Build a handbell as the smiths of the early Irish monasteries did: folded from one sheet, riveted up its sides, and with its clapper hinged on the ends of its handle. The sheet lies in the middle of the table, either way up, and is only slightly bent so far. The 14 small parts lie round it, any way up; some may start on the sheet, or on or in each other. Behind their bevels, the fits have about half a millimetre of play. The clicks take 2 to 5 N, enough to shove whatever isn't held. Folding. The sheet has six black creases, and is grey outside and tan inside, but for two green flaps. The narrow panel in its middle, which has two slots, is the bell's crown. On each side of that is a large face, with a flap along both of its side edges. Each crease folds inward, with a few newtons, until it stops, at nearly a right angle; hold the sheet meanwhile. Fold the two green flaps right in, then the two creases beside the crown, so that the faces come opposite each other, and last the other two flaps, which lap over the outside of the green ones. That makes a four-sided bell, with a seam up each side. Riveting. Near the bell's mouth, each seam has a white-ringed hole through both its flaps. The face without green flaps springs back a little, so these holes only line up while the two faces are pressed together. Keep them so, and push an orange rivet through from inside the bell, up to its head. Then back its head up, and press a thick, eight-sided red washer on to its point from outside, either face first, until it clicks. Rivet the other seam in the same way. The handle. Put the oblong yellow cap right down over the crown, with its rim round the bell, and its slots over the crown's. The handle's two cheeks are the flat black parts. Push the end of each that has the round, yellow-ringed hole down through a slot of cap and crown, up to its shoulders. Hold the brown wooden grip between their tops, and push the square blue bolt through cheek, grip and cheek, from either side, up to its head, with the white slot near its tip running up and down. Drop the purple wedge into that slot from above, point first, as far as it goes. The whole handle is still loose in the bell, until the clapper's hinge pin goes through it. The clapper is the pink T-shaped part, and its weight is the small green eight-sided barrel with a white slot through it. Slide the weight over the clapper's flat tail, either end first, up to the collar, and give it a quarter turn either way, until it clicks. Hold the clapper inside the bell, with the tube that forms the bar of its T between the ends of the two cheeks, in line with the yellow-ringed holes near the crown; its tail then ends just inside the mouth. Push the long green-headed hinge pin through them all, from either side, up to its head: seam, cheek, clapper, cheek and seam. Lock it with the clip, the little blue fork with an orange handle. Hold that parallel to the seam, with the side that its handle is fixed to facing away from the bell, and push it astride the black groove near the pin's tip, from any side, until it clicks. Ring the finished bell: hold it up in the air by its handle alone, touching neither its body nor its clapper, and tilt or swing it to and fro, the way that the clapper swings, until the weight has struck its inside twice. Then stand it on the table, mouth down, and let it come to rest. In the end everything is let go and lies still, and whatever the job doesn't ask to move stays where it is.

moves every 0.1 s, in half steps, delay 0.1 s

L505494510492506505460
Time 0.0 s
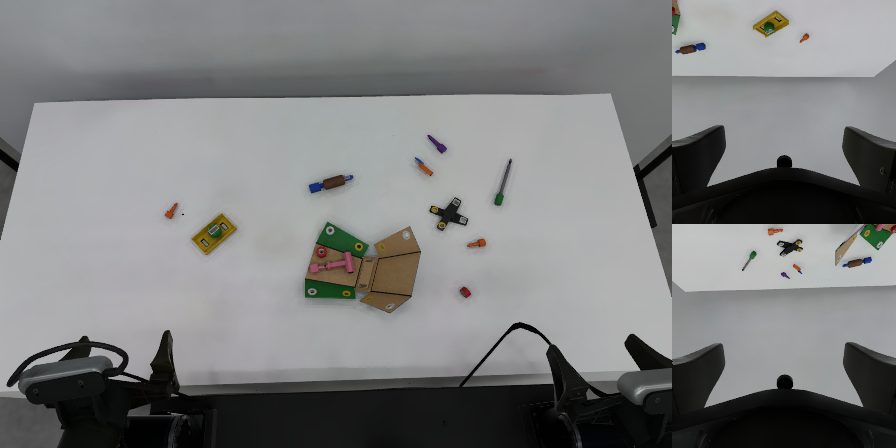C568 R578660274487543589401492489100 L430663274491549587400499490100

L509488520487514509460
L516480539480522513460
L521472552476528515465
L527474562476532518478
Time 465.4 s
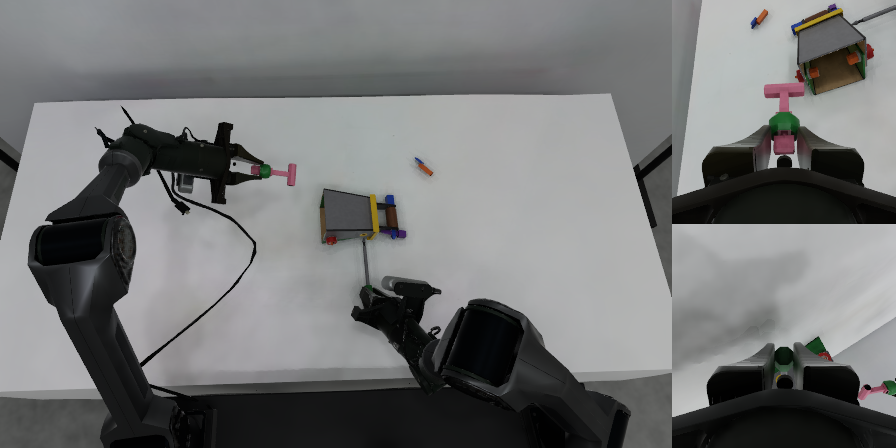C568 R510732310461557572415448495014 L462703359568571518492531405022

R501514506 L521538449465490477490
R502510504 L522546447463490476490
R503504502 L514530464475492484490
L515524469479494484490
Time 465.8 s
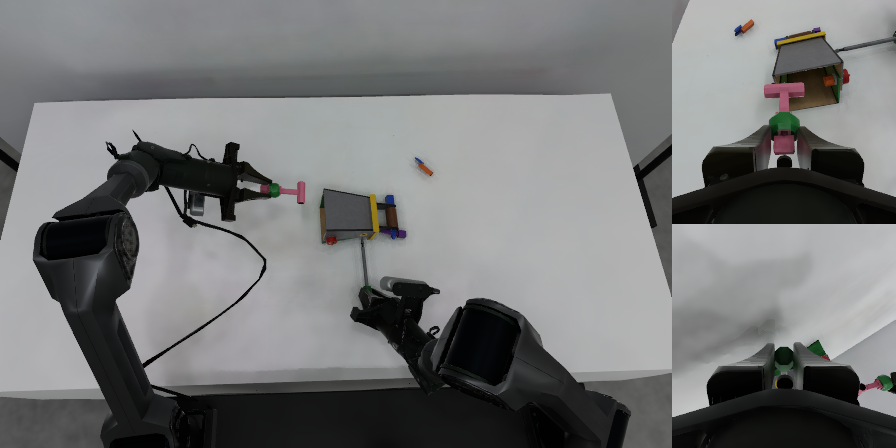C568 R511734310461558572414449495014 L465710352574567510499515401022

R503502502 L516520472481494485490
R503502502 L517520470479494484490
L513516475483496489490
L514512483487496491490
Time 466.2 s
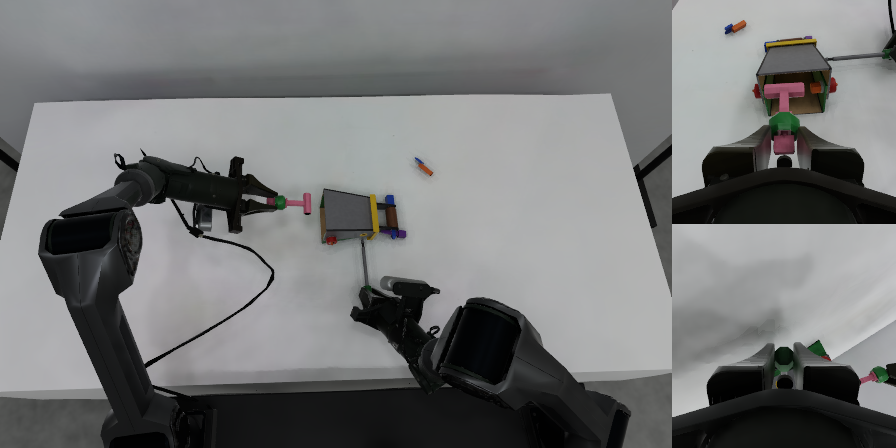C568 R511734310461558571414449495014 L468714348577563506504505400022

L514508490493498493490
L515508491494498494490
L517508492494500494490
L517510492495500497490
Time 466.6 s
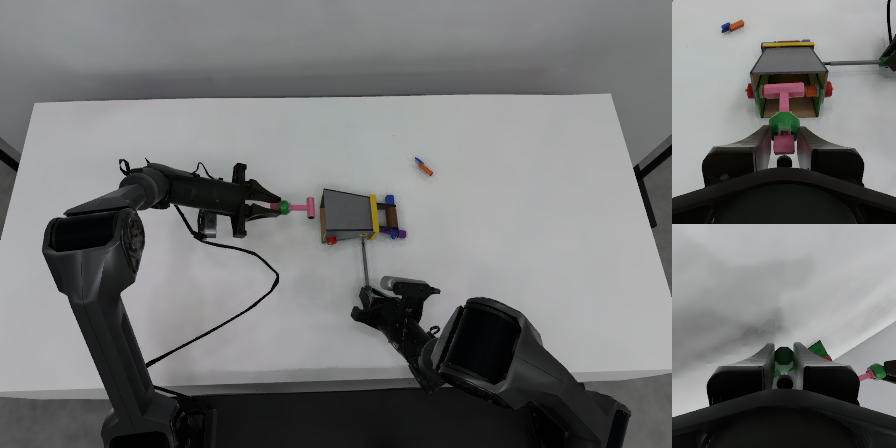C568 R511734310462559571414449495014 L469716347579561505506501400022

L517510492
L513508494497500498490
L509506497
L505502496
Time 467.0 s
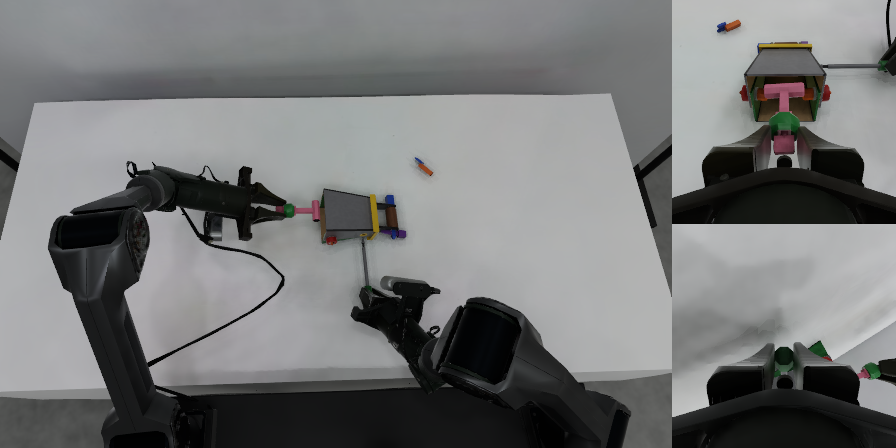C568 R511734310462559571414449495014 L472718346580560504507498400022

hold
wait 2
L519508500500502496490
L534520503
L544528505503502495490
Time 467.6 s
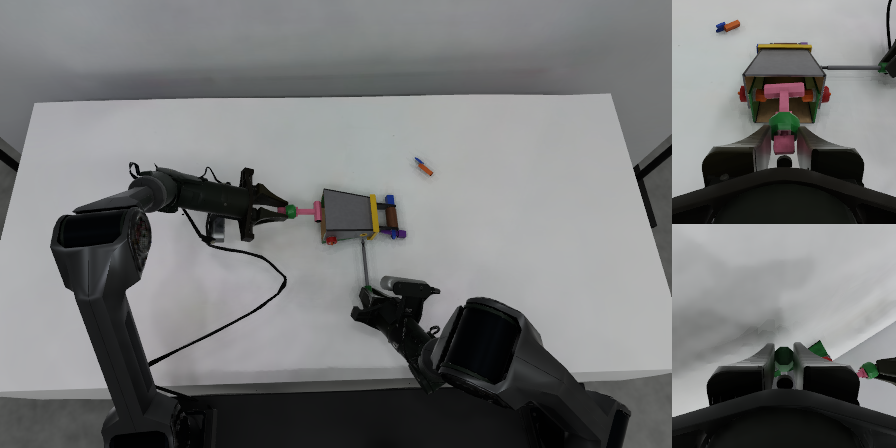C568 R511734310462559571414449495014 L474719346581559504507497400022

L547528509
L545526515505500496490
L544524516505500496490
L535518515505500496490
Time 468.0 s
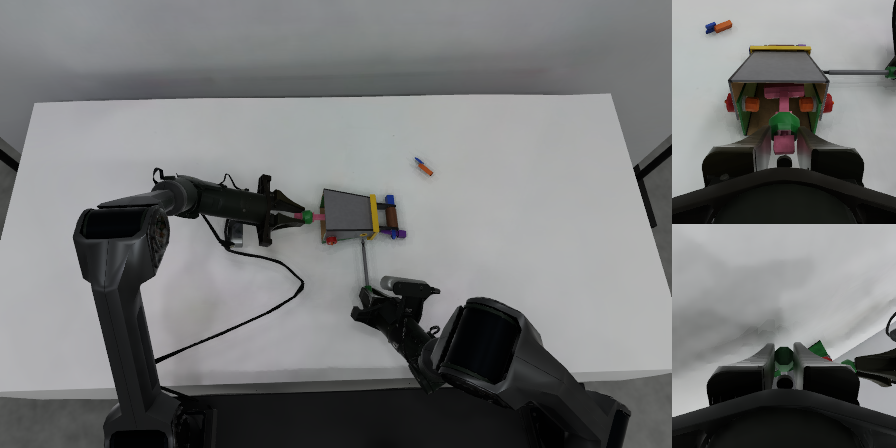C568 R511734310462559571414449495014 L481724346582558503506497400022

L527512513
L519508512
L516506512
L516506512
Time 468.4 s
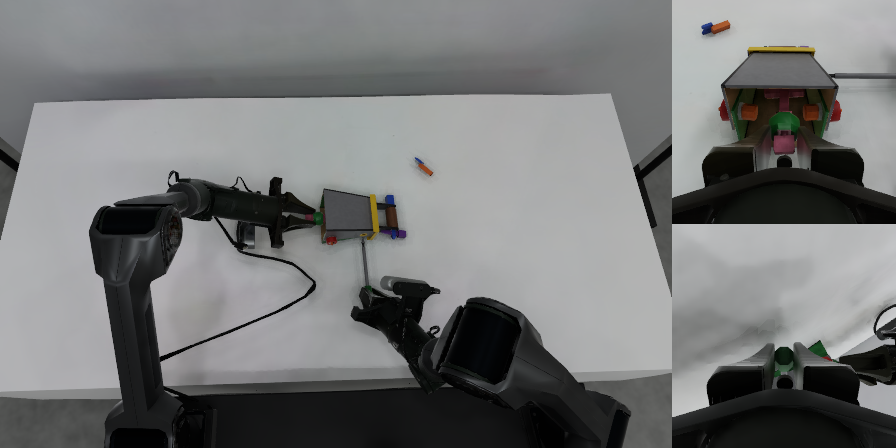C568 R511734310462559571414449495014 L486728346582557504506497400022

L517506511
L512502510
L506498509
L501494510
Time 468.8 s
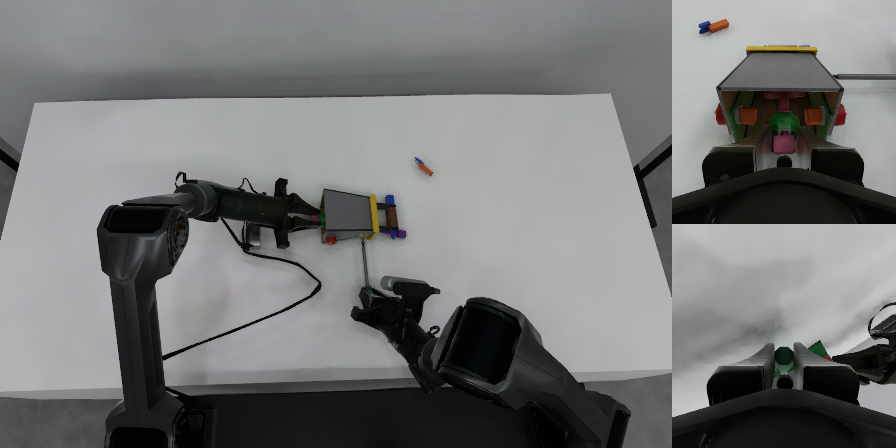C568 R511734310462559571414449495014 L488729346582557504507497400022

L501494510
L506496509
L512496510
L518498509
L522500507
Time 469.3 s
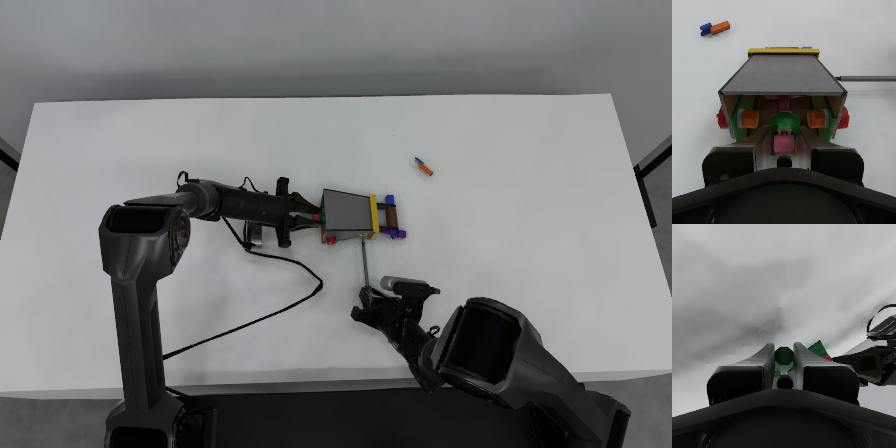C568 R511734310462559571414449495014 L489729347582557504506498400022

L520500506
L519500507
L513498506
L513498506
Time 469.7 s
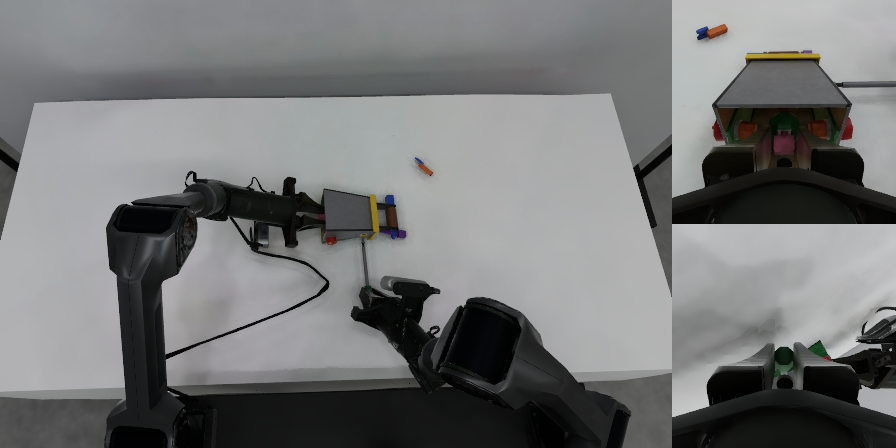C568 R511734310462559571414449495014 L492730347582557504506498400022

L515500507
L513500506
L508498505
L504496505
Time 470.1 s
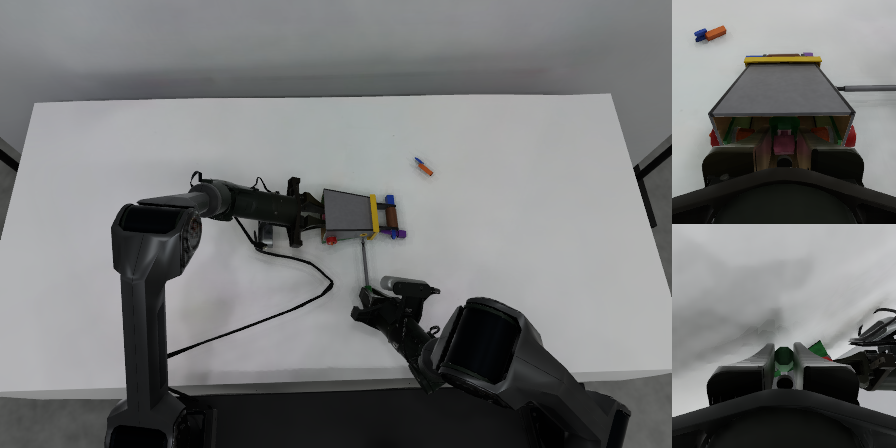C568 R511734310462559571414449495014 L494730347582557504506499400022

L501496506
L501496506
L501498506
hold
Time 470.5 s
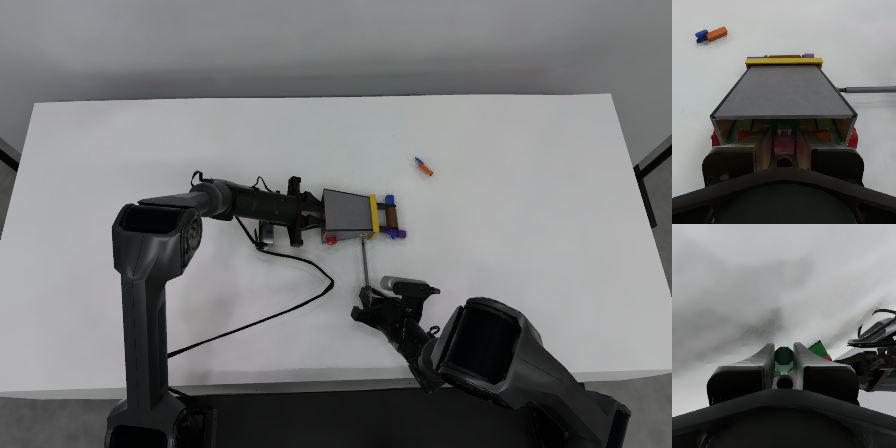C568 R511734310462559571414449495014 L494730348582557504506499400022

hold
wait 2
L502498494
L503498488
R501500503 L502498489
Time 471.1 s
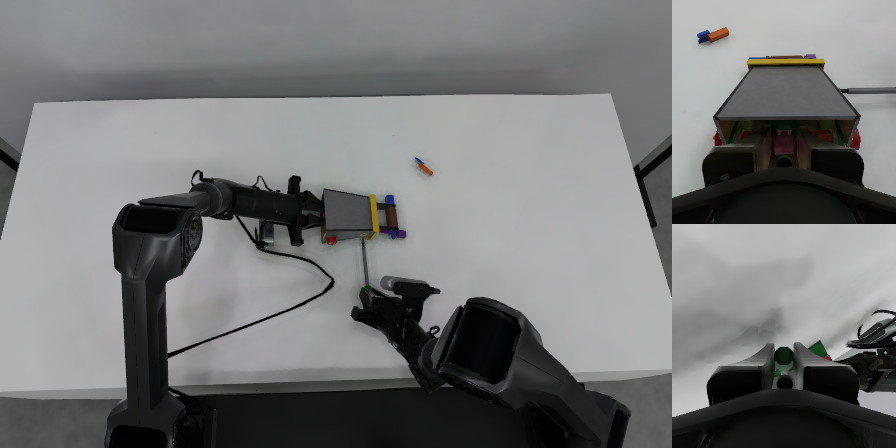C568 R511734310462559571414449495014 L495730348582557505506499400022

R500500504 L501498491
R500500507 L499496494
R498502506 L499496494
R498502506 L499496494
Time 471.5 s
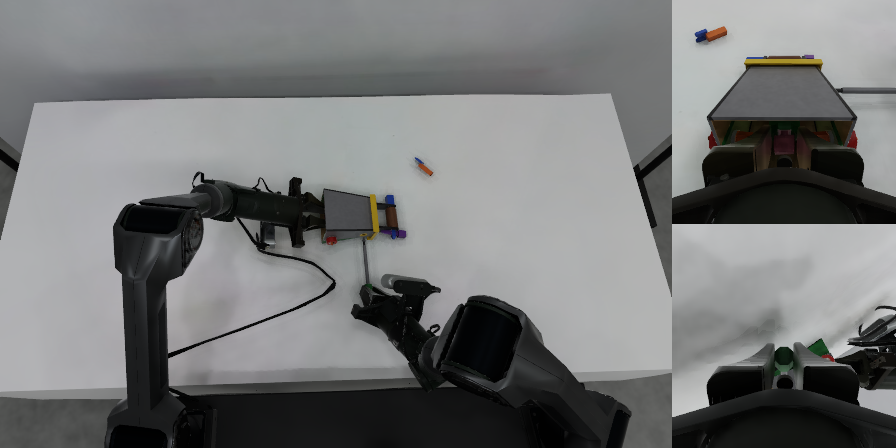C568 R511734311462558572414449496014 L495730347582556504507498400022

R498502506 L499496494
R498502506 L499496497
R498502506
R499504509
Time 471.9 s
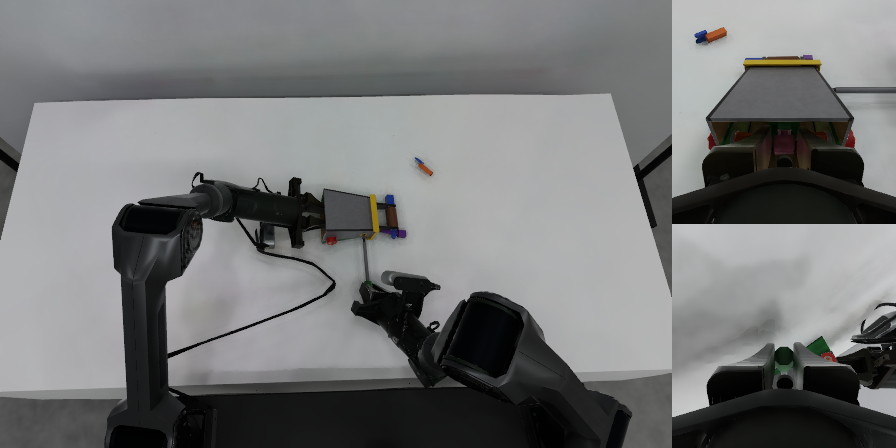C568 R511734313462558572414448497014 L495729347582557505507499400022

R497502512
R497502515
R497502515
R498502511
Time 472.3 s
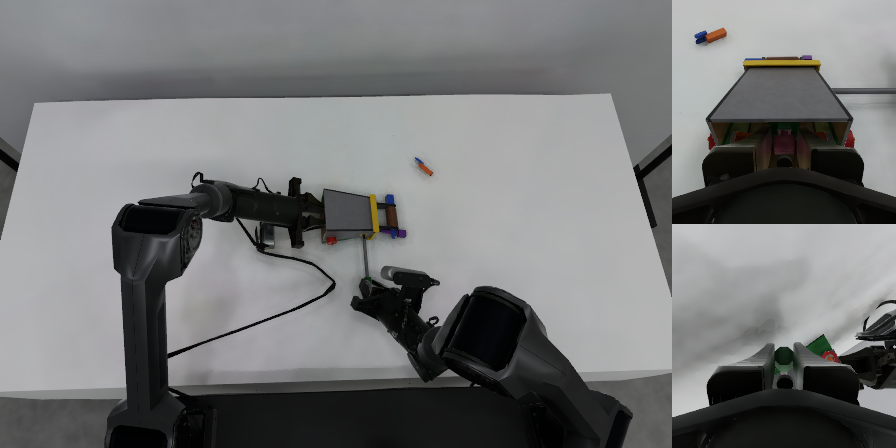C568 R511734315462559572414448497014 L495729347582557505506499400022

R498502506
hold
hold
hold
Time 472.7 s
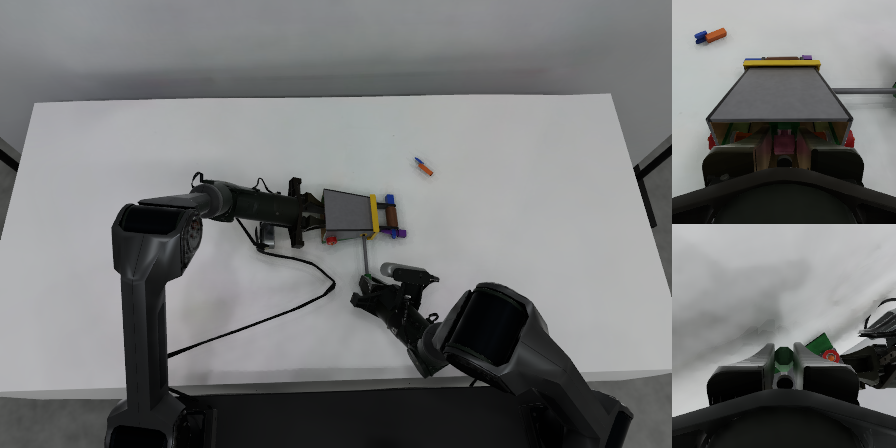C568 R511734316462559572414449497014 L495729347582557505506499400022

hold
hold
hold
hold
hold
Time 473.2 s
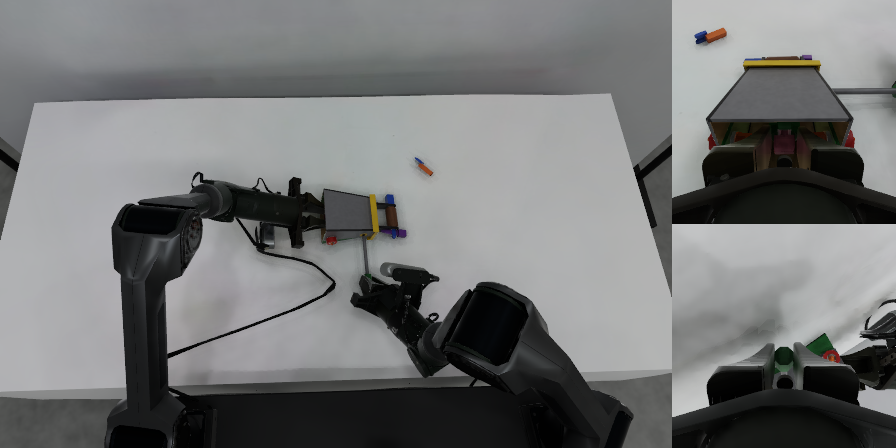C568 R511734316462559571414449496014 L495729347582557505506499400022

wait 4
R498500506
R497500515
R499500521500502500490
R500500522
R501502517
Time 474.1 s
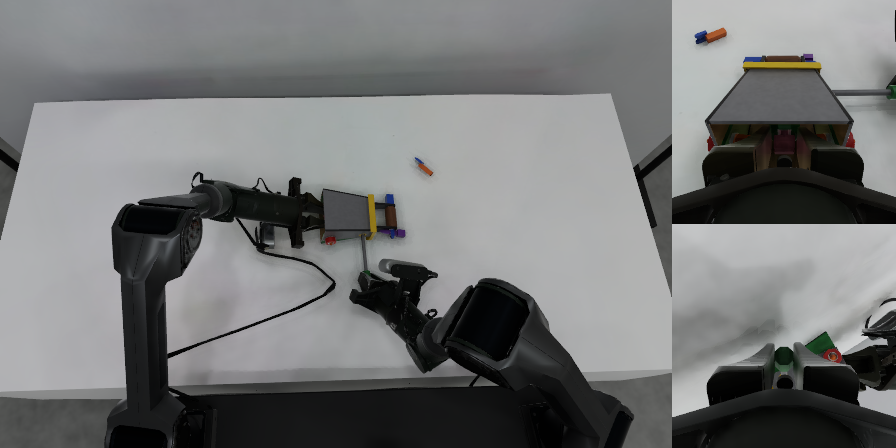C568 R510734318462559571414449496014 L495729347582557505506499400022

R502502516
R501502517
R501502517
R501502513
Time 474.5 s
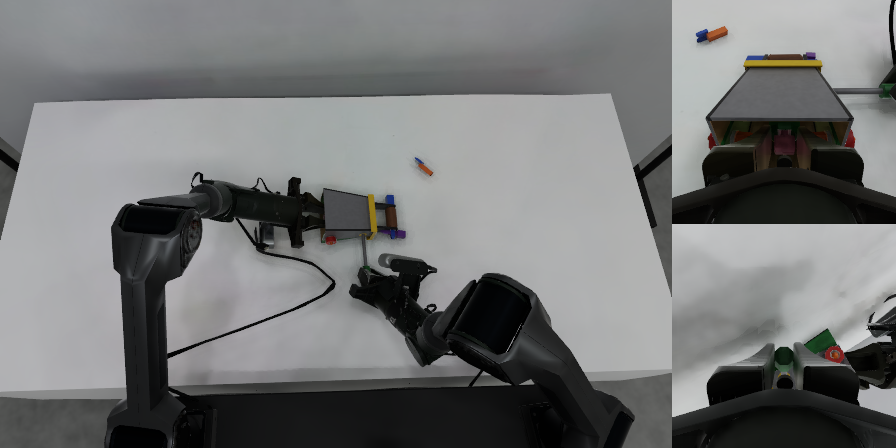C568 R510734321462559572414449496014 L494730347582557505507499400022

R501502506
hold
L502498497498502499482
L502500497498502499484
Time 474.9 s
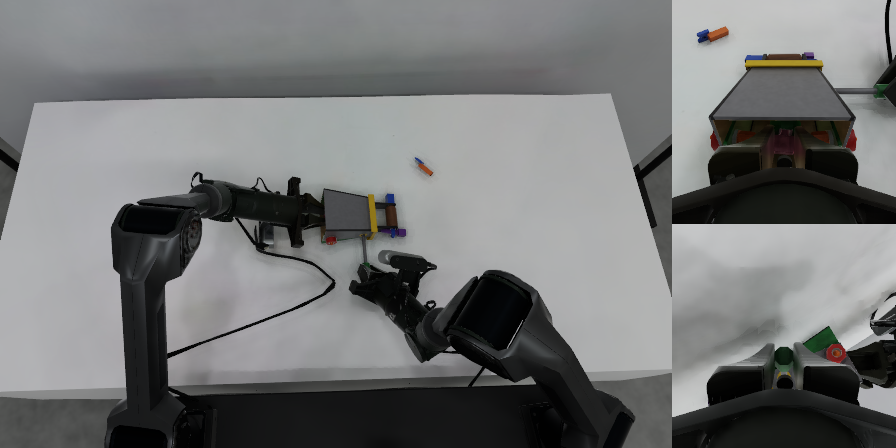C568 R510735322462558572414449496014 L494729347582557505507499400017

L502500497498502499484
R500502512 L502500497500502500484
R499502523
R499500531499500497490
R500500533
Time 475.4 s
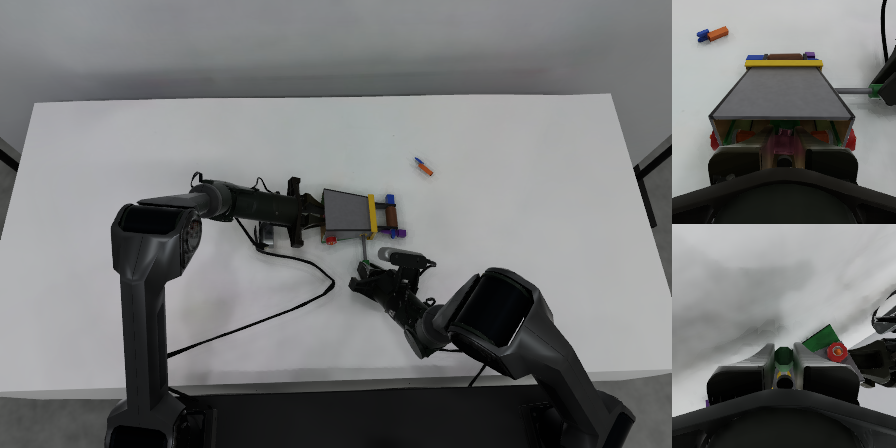C568 R510735324462559572414449496014 L494729347582557505507499400016

R500500538 L502500497
R498500539 L502500497
R499500542502504501490 L503500495
R500500545 L505500492
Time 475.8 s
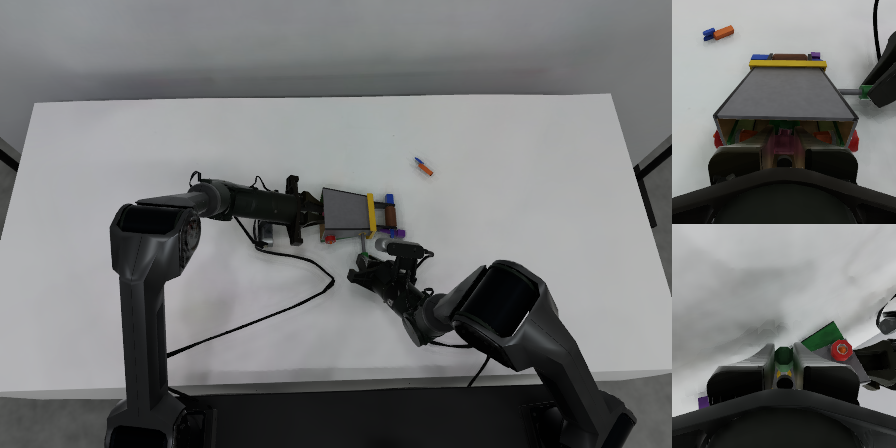C568 R509735328462560571413451495014 L493729349582557507509499400016

R503498547501506503490 L509500487
R504496545501506503490 L510502485
R507496545501508506490 L512502481497506498490
R507496540501510506490 L514504478495506497490
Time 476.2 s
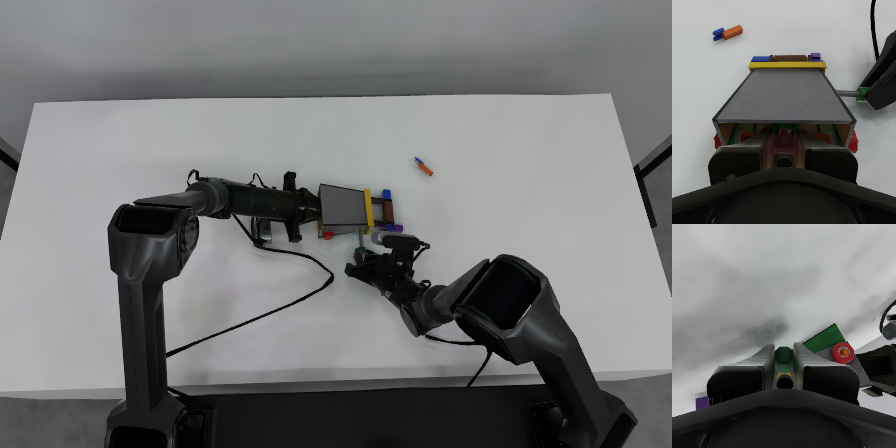C568 R508735331461560569412453492014 L492729351581558510511501401016

R507494540501512506490 L515504474495508497490
R508494543501512506490 L516504472493508496490
R509494546503512507490 L517504470493508496490
R509494549502514508490 L518506469493508496490
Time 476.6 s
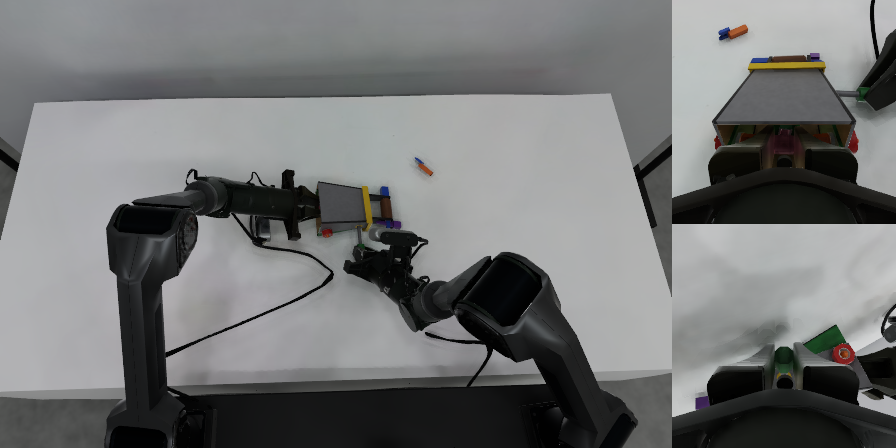C568 R508736333461561569412453491014 L492728352581558511512503401016

R511494545502514508490 L520504465492510495490
R513492539501514510490 L523504465492510495490
R512492536501516510490 L524504463492510495490
R513492535501516510490 L524504463492512495490
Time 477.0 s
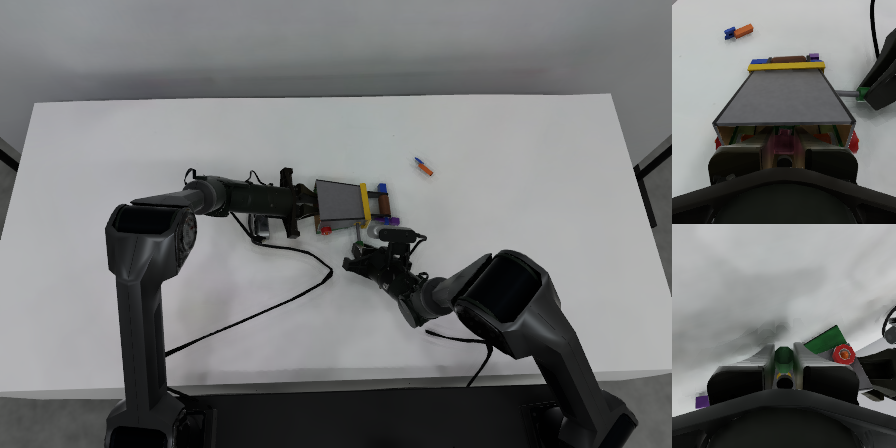C568 R507736334460561569412454490014 L491728353580558513513504401016

R513492535501516510490 L524504463492512495490
R513492535501516510490 L525504461492512495490
R513492535501516510490 L523506460492512495490
R513492535501516510490 L523506460490512494490
R513492535501516510490 L525504461492512495490
R513492535501516510490 L525504461492512495490
R513492535501516510490 L524506459490512494490
R513492535501516510490 L523506460490512494490
R513492535501516510490 L523506460490512494490
R513492535501516510490 L524506459490512494490
R513492535501516510490 L524506459489512495490
R512492534501518510490 L524506459489510495490
R510492533500520512490 L524506459490510494490
R510492533501520513490 L523506460492512495490
R510492533501522513490 L524504463492512495490
R510492533500524514490 L524504463490510494490
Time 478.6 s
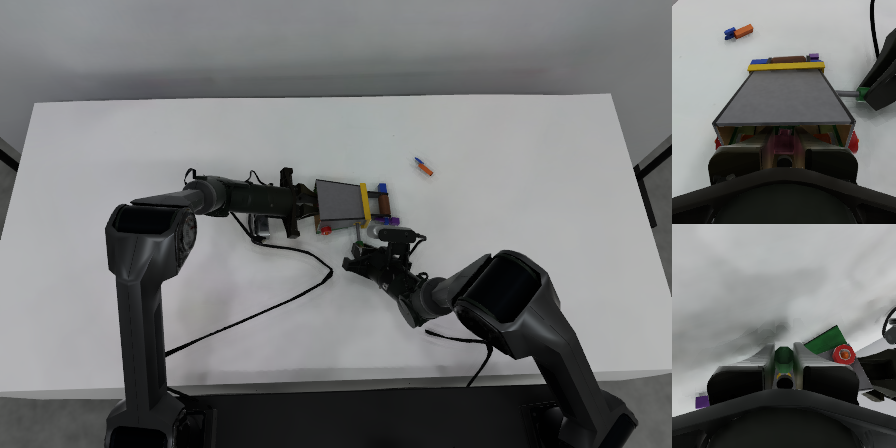C568 R507736334461560569412454490014 L491728353580558513513504401016

R510492533500524514490 L525504461489510495490
R510492533501526517490 L523506460489510495490
R510492533501526517490 L525506461489510495490
R510490533500528519490 L525504461489510495490
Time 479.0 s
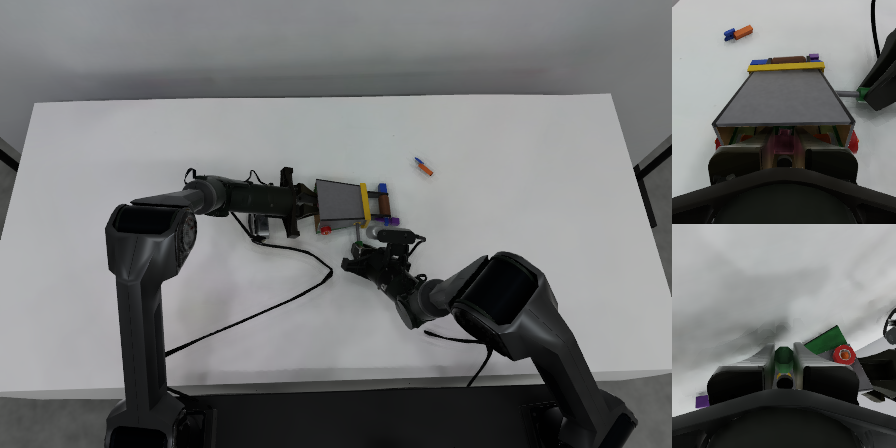C568 R507736334462560570411454491014 L491728353580558513512505401016

R510490533500528519490 L523506460487510494490
R510490533498526518490 L523506460487508494490
R510490533498526518490 L523506460487508494490
R510490533498524518490 L523506460485508493490
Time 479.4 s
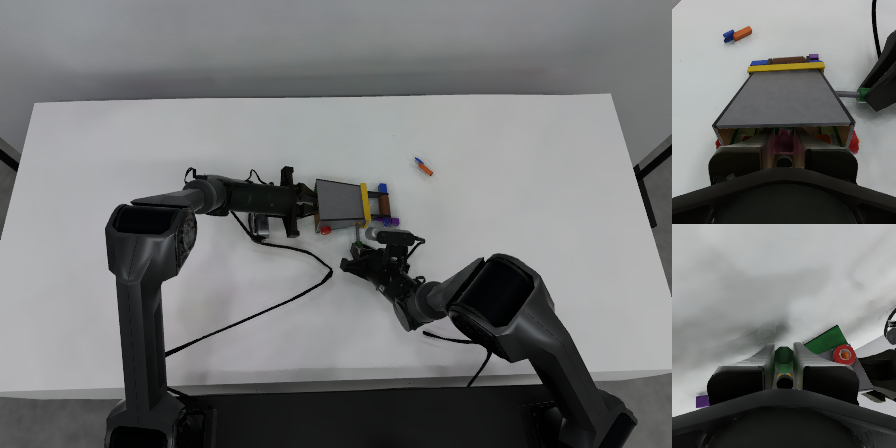C568 R507736334463559571411455492014 L491728353580558513511507401016

R513490532498524518490 L523506460485508493490
R513490532497524519490 L523506460485508493490
R512490534497524519490 L523506460485508493490
R512490534498524518490 L523506460485508493490
R513490532498524518490 L523506460485508493490
R513490532498524518490 L523508460484508495490
R512490534498524518490 L523508460484508495490
R512490534498524518490 L523506460485506493490
R513490532498524518490 L523506460485506493490
R513490532498524518490 L523508460485508493490
R513490532498524518490 L523508460485508493490
R512490534498524518490 L523506460485506493490
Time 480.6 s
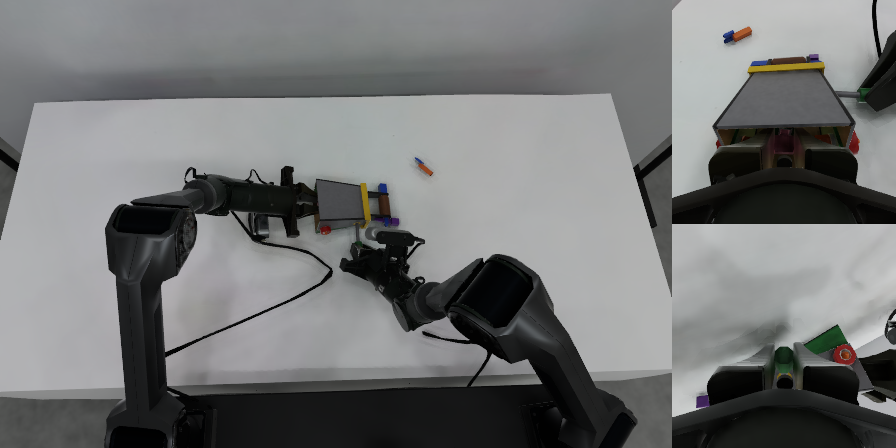C568 R507736334463559572411454493014 L491728354580558513511507401016

R513490520498520518490 L523508460484506495490
R515490507499518516490 L523508460484508495490
R516490494497516515490 L523508460485506493490
R517490485497514512490 L522508462485506493490
R517490480498510511490 L520508465485504493490
R515490481499508509490 L515506474489504495490
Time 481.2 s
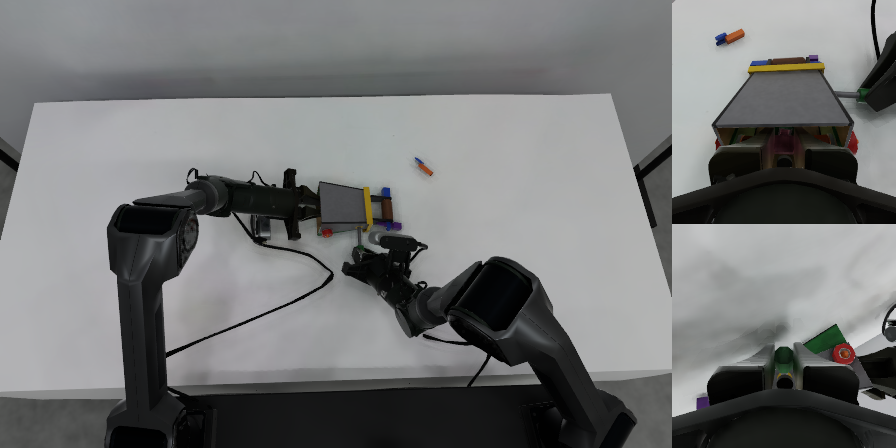C568 R508736331463559572412452494014 L493728351581557510508505400016

R511492486500508507490 L509504482491502496490
R506492494501506506490 L504504491494500498490
R504492493500504504490 L502502494
R505492492
